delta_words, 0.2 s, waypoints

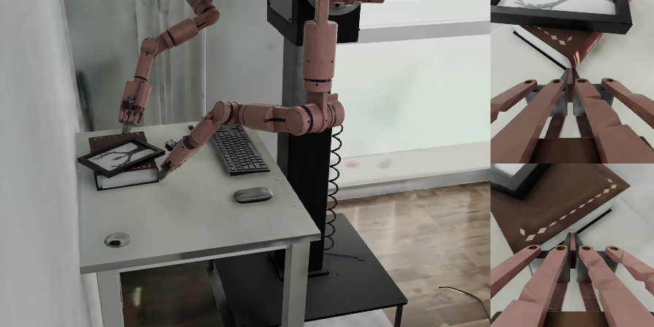R -399 837 1834, -22 77 -60, -94 -1 34, 0. L -242 836 1572, -55 75 37, 56 0 83, 0. Base. Head 0 52. Camera 867, 0 45 89, 100 0 0

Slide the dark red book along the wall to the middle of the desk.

R right 9 near 19 tipaway 0 L right 10 down 1 near 19 tipaway 1 tipleft 1 B500500500 E500499
